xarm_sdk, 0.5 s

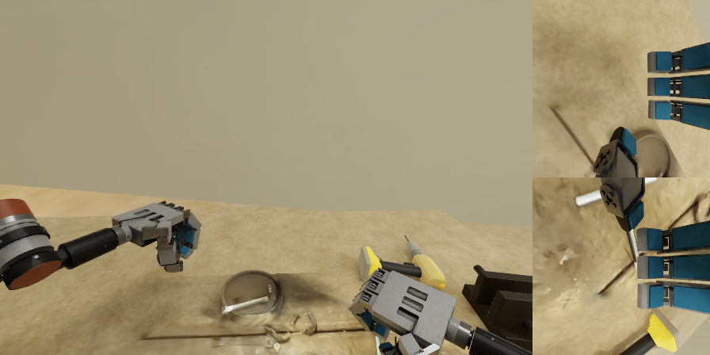R 509 -247 24, 24 -17 -96, -95 -23 -20, 3, tips -98 -75 129, -81 -83 113, -56 -99 109, -31 -114 104. L 635 214 129, 0 1 -100, 100 4 0, 30, tips -100 67 135, -96 110 132, -68 123 129, -39 134 121. Base. Camera 113 0 546, 94 0 -35, 0 -100 0
right.set_servo_cartesian([508.7, -246.6, 23.5, -168.3, -12.7, -78.8])
right.set_gripper_position(17)
right.move_thumb(-98.1, -74.6, 128.9)
right.move_index(-81.1, -83.4, 113.0)
right.move_middle(-56.4, -99.2, 108.9)
right.move_ring(-31.4, -114.2, 104.0)
left.set_servo_cartesian([635.1, 214.0, 128.8, 179.9, -0.4, 92.2])
left.set_gripper_position(173)
left.move_thumb(-100.5, 66.9, 134.7)
left.move_index(-95.6, 109.7, 132.2)
left.move_middle(-67.9, 122.8, 129.1)
left.move_ring(-39.5, 133.7, 121.1)
base.move(0.0, 0.0, 0.0)

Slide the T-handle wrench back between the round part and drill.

right.set_servo_cartesian([512.2, -248.4, 19.9, -168.2, -12.7, -78.8])
right.set_gripper_position(28)
right.move_thumb(-98.0, -74.8, 128.7)
right.move_middle(-56.1, -98.5, 108.2)
right.move_ring(-31.1, -113.5, 103.2)
left.set_servo_cartesian([635.2, 214.0, 128.9, 180.0, -0.4, 92.2])
left.set_gripper_position(185)
left.move_thumb(-100.5, 67.4, 134.4)
left.move_index(-95.5, 109.5, 132.1)
left.move_middle(-67.8, 122.6, 129.0)
left.move_ring(-39.4, 133.6, 121.0)
